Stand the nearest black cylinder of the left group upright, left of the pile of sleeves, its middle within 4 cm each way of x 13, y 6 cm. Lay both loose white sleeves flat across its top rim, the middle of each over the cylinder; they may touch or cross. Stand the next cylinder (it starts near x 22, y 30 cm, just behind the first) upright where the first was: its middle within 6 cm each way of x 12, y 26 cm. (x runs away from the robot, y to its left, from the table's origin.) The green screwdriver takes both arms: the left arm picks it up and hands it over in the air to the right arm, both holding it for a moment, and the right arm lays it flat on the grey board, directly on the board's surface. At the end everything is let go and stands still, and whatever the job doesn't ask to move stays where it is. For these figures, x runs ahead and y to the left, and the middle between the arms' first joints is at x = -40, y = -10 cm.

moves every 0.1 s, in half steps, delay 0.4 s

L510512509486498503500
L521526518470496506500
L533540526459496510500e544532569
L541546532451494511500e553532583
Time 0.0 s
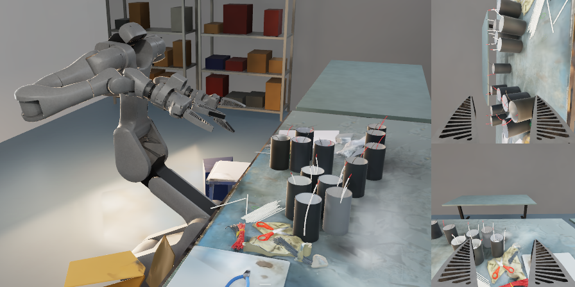C520 R503614630589535472468503405119e353604619 L527650755587536467465593510119e368613796

L544552533449494512500
L544552533449494512500
L543548531449494512500
L543548531448494510500
L543548531446494511500e559540523
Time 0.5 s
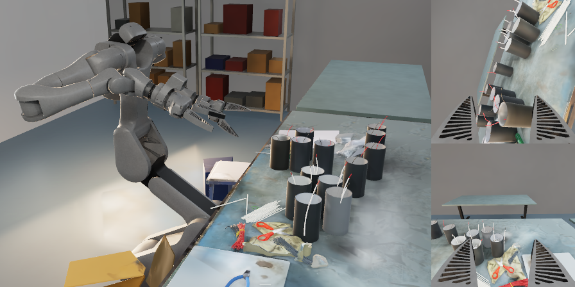C520 R503614630589535472468503405119e353604619 L533658761586530459459588478119e376618806

L544548533447494513500e563540522
L544548533449496512500
L546546533448496510500
L546544534448494510500
L546544533448494510500
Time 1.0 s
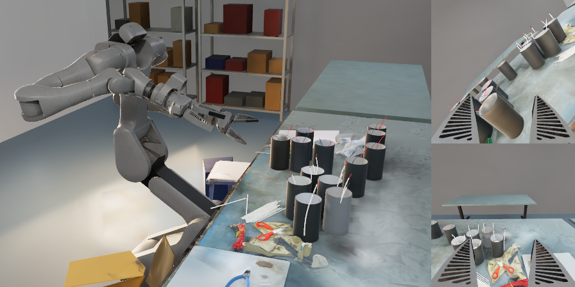C520 R503614630589535472468503405119e353604619 L543670769586518453453562437119e389628812

L539538524455496510500
L535532521462496507500
L529524515470496504500
L524520513474496505500
L515510505486498503500
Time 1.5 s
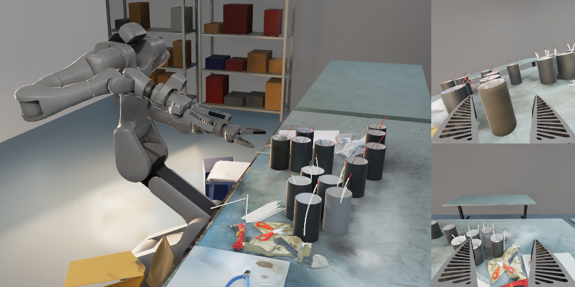C520 R503614630589535472468503405119e353604619 L553682778587505452452521415119e405638813

L506504500
hold
hold
hold
L521502488
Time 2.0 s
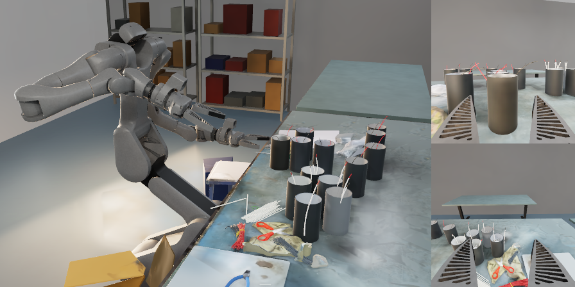C520 R503614630589535472468503405119e353604619 L559687782589499454454501411119e415642811

L543502478
L567500468
L581500460
L576498462
L563498469
L545498477
L534498482
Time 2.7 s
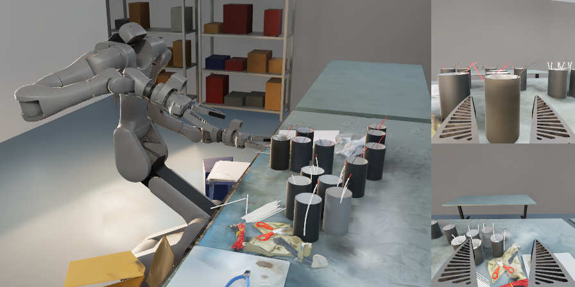C520 R503614630589535472468503405119e353604619 L568688777589499454454500411119e421644810

L517502489
L505502496
hold
hold
hold
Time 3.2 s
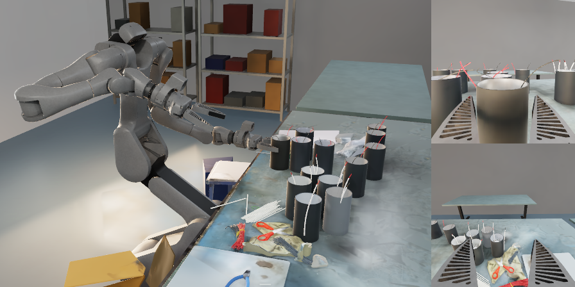C520 R503614630589535472468503405119e353604619 L580687771589499454454500411119e431647807

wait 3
L500502500500500500494
L500502500500500500494
L500502500500500500488
L500498500500500500488
L499500498500502500488
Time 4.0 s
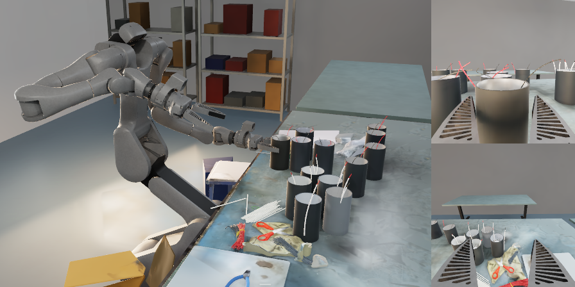C520 R503614630589535472468503405119e353604619 L581687771589499454454500411117e432647807

L499500498500502500488
L500500500500500500494
L500500500498500501494
L500500500498500501494
L500500500500500500504
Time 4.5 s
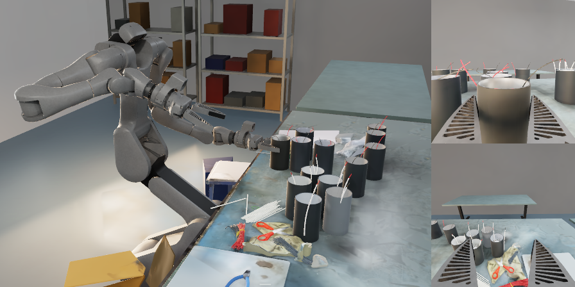C520 R503614630589535472468503405119e353604619 L581688771589499454454500411107e432647807

hold
hold
R508518512498484507460 L494484502
R515536524496470512460 L489468504
R516560528495458521460 L470464470499514498500
R522566531494450524465 L456470437499526498500
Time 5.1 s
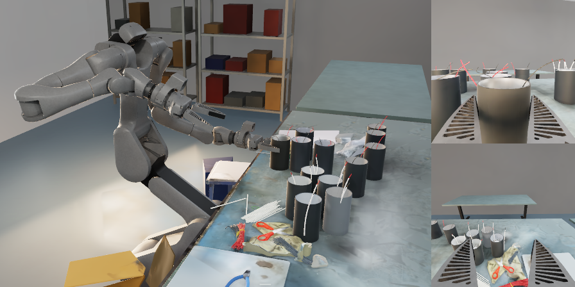C520 R503614630589535472468503405119e353604619 L580688771589499454454500411107e432647808

R522570531492448524474 L450482403499538498500
R525568534490448525494 L452486390499544498500
R527566535488448526500 L455488387499546498500
R529566539486446526500 L460486389499544498500
R527568541482448526500 L460488389499544498500
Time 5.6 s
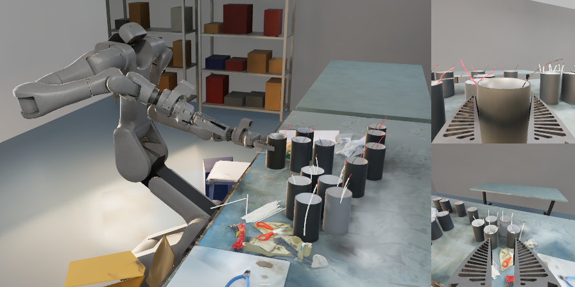C520 R507625639588547501503498400042e356601616 L573683761581499442442500419107e429645810

R529570540480448526500 L461486386499544496500
R533568550477448525500 L467484397499540496500
R541524519479460514500e637546468 L489482445499522496500
R557526528473446518500e698580478 L490484448501520496500
R569542550465432525500e749582489 L484504450501520497500e559486498
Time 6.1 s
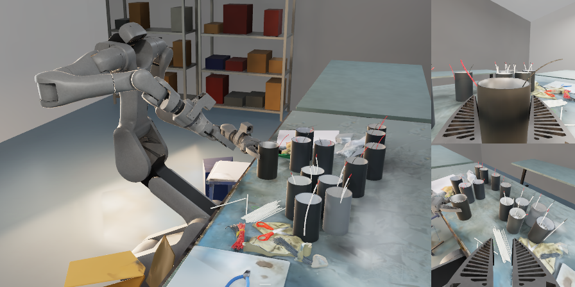C520 R512644649567567532547494412039e375591605 L559683730551500414414499449107e441645811

R582554575456418533500e794562503 L491514463499514496500e563484497
R593564594444406539500e833530517 L507512495
R601570610433396543500e864488531 L511506500
R603572616420388544500e882444552 L509502501
R603576610405384545500e889400577 L506502500e523490505
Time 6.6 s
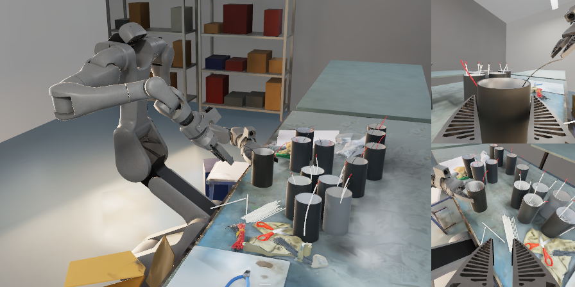C520 R510658650554576537560496420039e388600604 L551684713529500404404498471107e455643808

R594578590394384542500e876368601 L504498501e520488510
R587578558386388539500e851344627 L510496509
R578560515389402529500e796338626 L509496507
R572540474398420517500e734344620 L506496504
R568506446419444506500e658372590 L506496504
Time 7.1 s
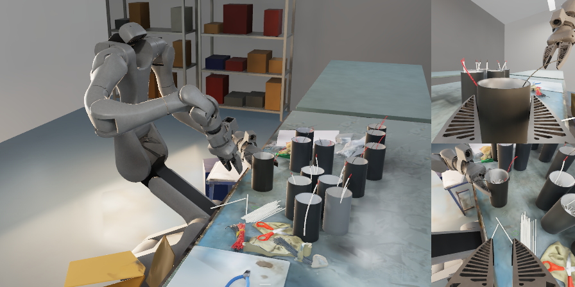C520 R518674667528584546583503444039e419610608 L551688711528498404404499472107e462642807

R563474450452470496500e583416555 L505496502e507492508
R543466489487492494500 L503496501e507492508
R510490499 L503496503
hold
hold
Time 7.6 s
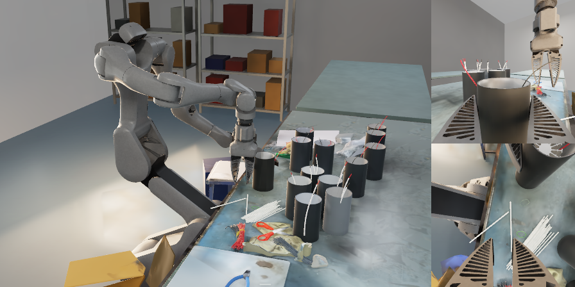C520 R526687673498600505599502489039e459595624 L552688712528499404404500472107e463641808

hold
hold
hold
hold
hold
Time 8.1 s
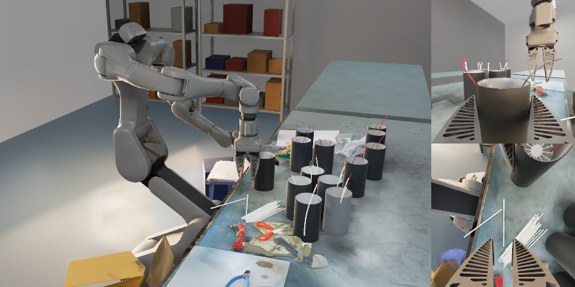C520 R529684672500600502600501491039e462591627 L553688713529499404404500471106e464640809

R486500503500516500500 L500500500500500500514
R472500506500534500500 L500500500500500500514
R454504508500550500500 L490504527503502501510
R443508508501560502500e506480498 L482506555
R434512507501564504500e518420496 L479510597501494502500
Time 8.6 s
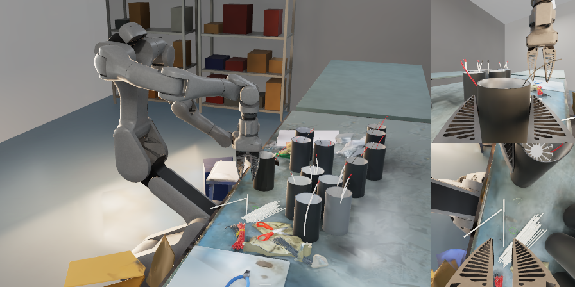C520 R529684672500600502599500489039e462591627 L553687712529498404404500471108e464640810

R440502498496570501500e517410494 L479510620501490502500e473478554
R433504496494584500500e506430487 L510516622503474503500e462478554
R417510494494598502500e492436473 L543520620505460502500
R410546492492600503500e485464471 L559514613503452501500
R413578489491602503500e477494470 L568514605501450502500
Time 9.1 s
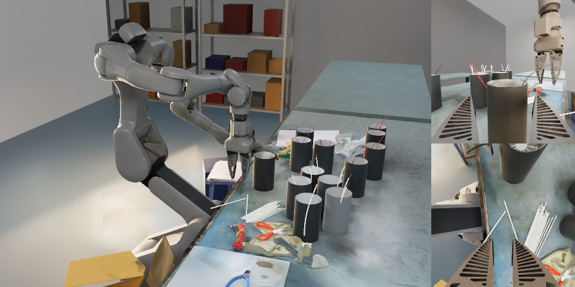C520 R521686676500600505590502456039e462590627 L551685726531497405405501469119e460638814

R426592478489590506500e478516480 L569514598501448504500
R438604465487576507500e481534490 L570514596501448504500
R454588461486556507500e488534496 L559518583501454504500e457518488
R470564470489530506500e494526502 L552518573501460504500e469520479
R490536495499508503500 L534516547499472504500
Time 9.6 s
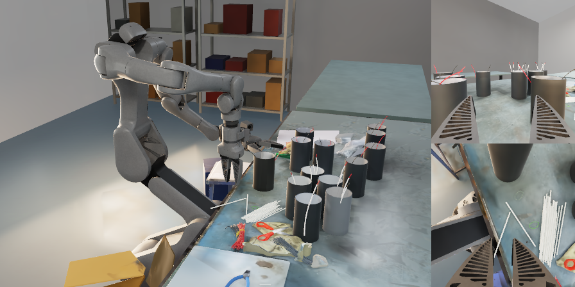C520 R515693681503600508575503433039e462586625 L567685755566497425425501434119e449636823

R495524504 L522514531499482503500
R494516500 L509514514501492502500
R494508500 L501510504
R496504499 L498508501
R496504499 L498508501
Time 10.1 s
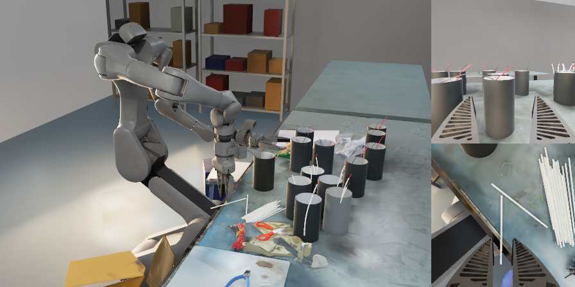C520 R509707676502600501552500415039e460590624 L582686774588498452452500412119e441639821

R494504500 L498508501
R496502499 L498508501
L498506501
L498504501
L498504501
L498504501
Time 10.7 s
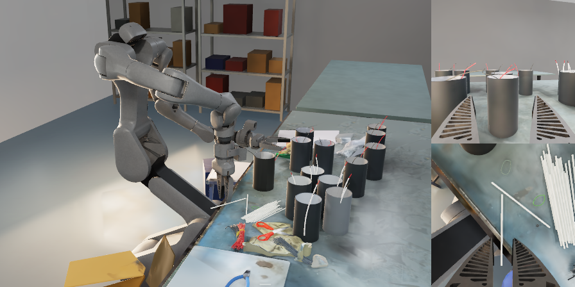C520 R508709676502600501552500415039e460591624 L583687775589498454454500411119e441639820

hold
hold
hold
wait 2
R497510499500500500487
R495520498500500500487
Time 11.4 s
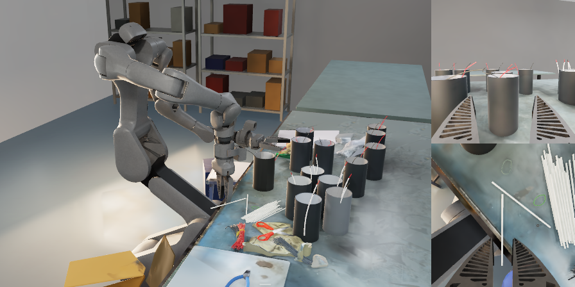C520 R508709676502600501552500415039e460592624 L583687775589498454454500411119e441639820

R498522501500500500494
R501518502
R503512503
R503508503
R503504503
R505502502
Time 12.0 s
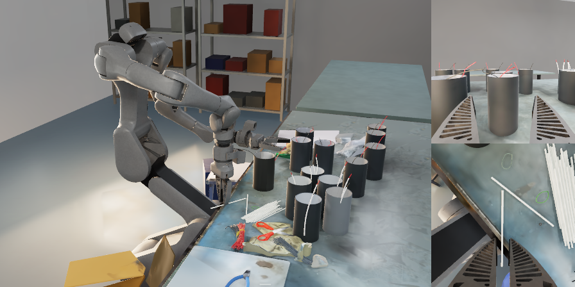C520 R507712676501600501552500415025e460593624 L583688775589499454454500411119e441639820

R505500502
R505500502
R503500503
R503500503
hold
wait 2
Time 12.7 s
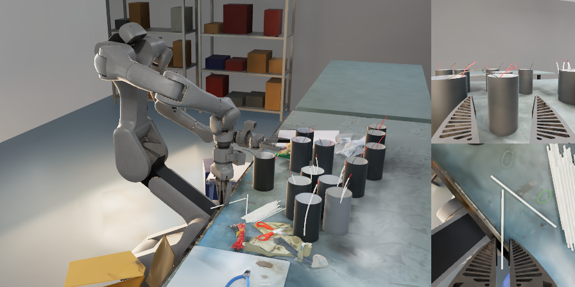C520 R507713676501600501552500415025e460594625 L583688775589499454454500411119e441639820

hold
R500500500500500500495
R500502500500500500495
R500502500500500500495
R500504500500500500495
R500504500500500500495
R500504500500500500495
R500502500500500500495
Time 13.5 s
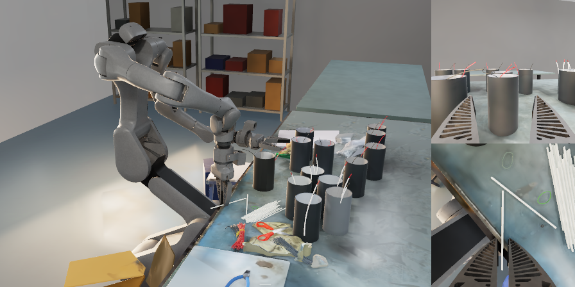C520 R508714676501600501552500415020e460594625 L583688775589499454454500411119e441639820

R499502498500500500495e504490501
R499500498500500500495e504490501
R498500501500500500495
R497500497
R497498499
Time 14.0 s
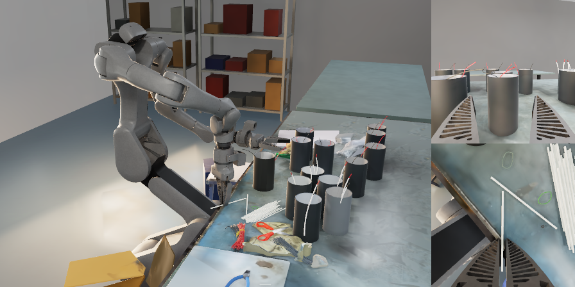C520 R508714676502600501552500415008e460594625 L583688775589499454454500411119e441639820

hold
hold
R497498499500500500507
hold
hold
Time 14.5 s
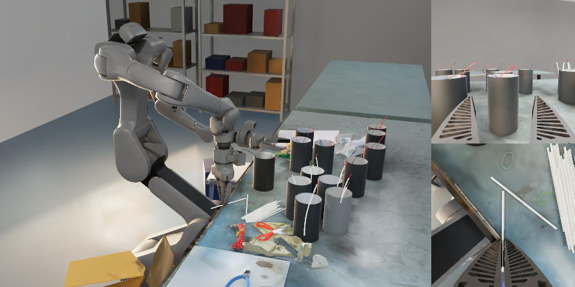C520 R508714676502600501553500415002e460593625 L583688775589499454454500411119e441639820

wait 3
R500470500500496500500
R500440500500492500500
R504402499499484498500
R505378496497480497500
R508364499497478497500
R513362500499476496500
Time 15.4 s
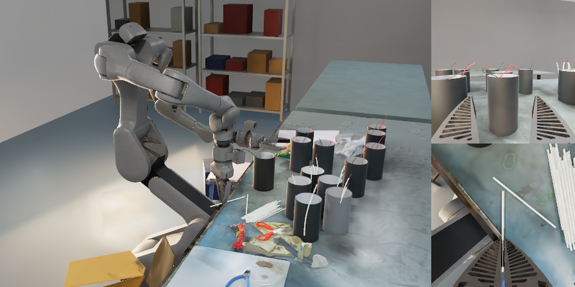C520 R507710676501600502554501416002e460591624 L583688775589499454454500411119e441639820

R529370517499470498500
R547382526497464497500
R566412548494460496500e545434567
R582434564496456495500
R599460579496454495500
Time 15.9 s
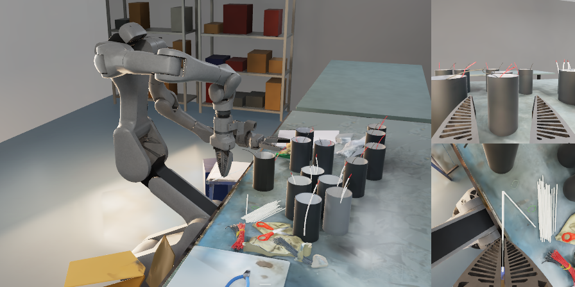C520 R509680678503600502569499427002e462574623 L583688775589499454454500411119e441639820

R608478593497452497500e542446610
R617488601496448495500e538460624
R622486603497448492500
R604502594498456494500
R590518585498462494500
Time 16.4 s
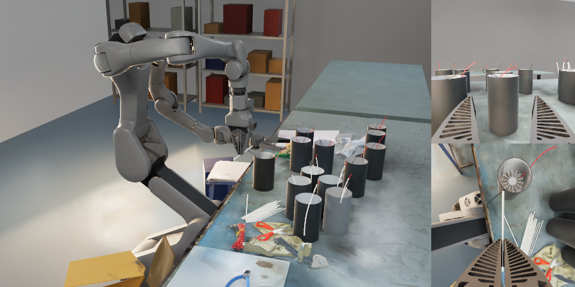C520 R526664690505600501588496453002e471563639 L583688775589499454454500411119e441639820

R550546556499476498500
R515566529500490500500
R496558508
R497542503e499542504
R500522500e499530503
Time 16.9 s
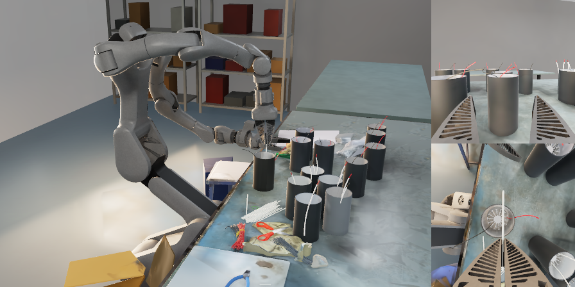C520 R552665709509600501599491489002e478564665 L583688775589499454454500411119e441639820

R492514496
R497504497
hold
hold
R499500498498500501530
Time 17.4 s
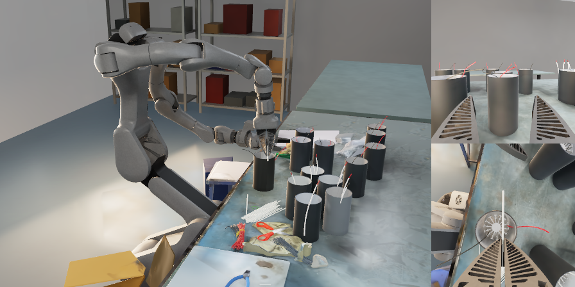C520 R553675712509600502599491492002e478574668 L583688775589499454454500411119e441639820

R499500498498500501530
R500500500500500500518
hold
hold
hold
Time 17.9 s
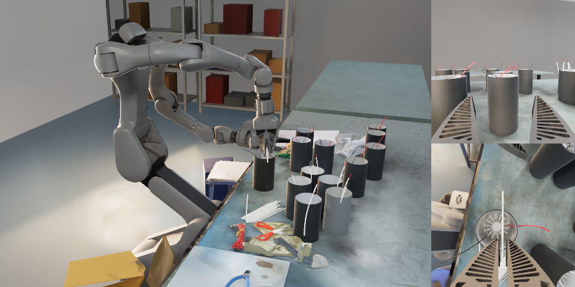C520 R553675712509600501599491491021e478574668 L583688775589499454454500411119e441639820

hold
R499474498
R496446495
R471456455501500504500
R449480416500500506500
R440502392500502506500
R437516389501502508500
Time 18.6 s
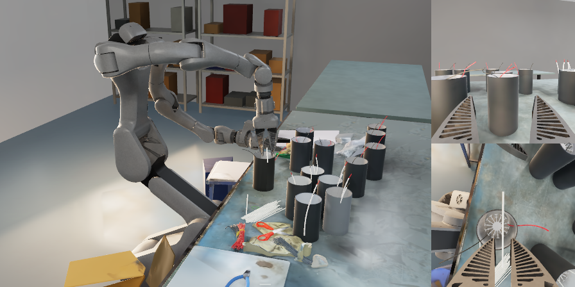C520 R553672711509600501599491492031e478572666 L583688775589499454454500411119e441639820

R436536393501504508500e467504397
R440548405503502508500e464518407
R450580425502502506500
R461602446
R474612475
